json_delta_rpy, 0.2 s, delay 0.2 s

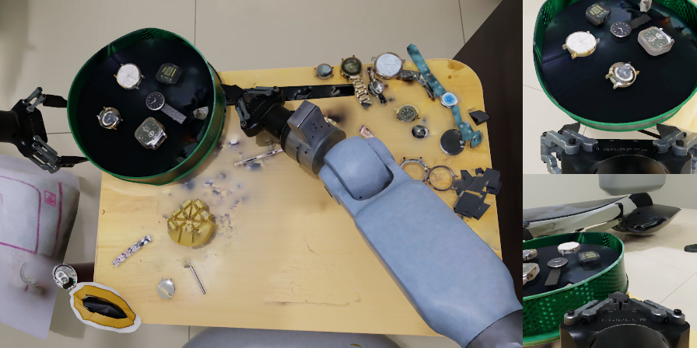R 589 117 25, 59 72 -37, 76 -65 -3, 0. L 512 371 14, 17 -49 -85, -94 -33 1, 103. Camera 310 -9 694, 18 8 -98, 1 -100 -8

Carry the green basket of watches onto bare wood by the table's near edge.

{"right": {"position": {"x": 0.2, "y": 0.9, "z": 8.8}, "rotation": {"roll": 0.2, "pitch": -0.2, "yaw": -0.1}}, "left": {"position": {"x": 0.0, "y": -1.9, "z": 8.6}, "rotation": {"roll": -0.3, "pitch": 0.0, "yaw": 0.0}}}
